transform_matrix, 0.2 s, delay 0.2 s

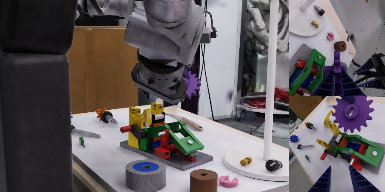R 217 -90 174, 41 75 -52, 66 -64 -40, 35. L 341 -30 210, -7 -79 -61, -48 -51 71, 11. Camera -261 -909 385, 47 86 -21, 88 -48 0
right matrix: 0.626 0.661 0.413 0.217 0.177 -0.636 0.751 -0.090 0.759 -0.397 -0.515 0.174; gripper: 0.035
left matrix: 0.874 -0.481 -0.066 0.341 -0.341 -0.510 -0.790 -0.030 0.347 0.713 -0.610 0.210; gripper: 0.011

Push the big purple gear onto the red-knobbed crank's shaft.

right matrix: 0.696 0.591 0.407 0.210 0.140 -0.668 0.731 -0.070 0.704 -0.452 -0.547 0.164; gripper: 0.034
left matrix: 0.826 -0.561 -0.043 0.353 -0.394 -0.522 -0.757 -0.013 0.403 0.642 -0.652 0.211; gripper: 0.000
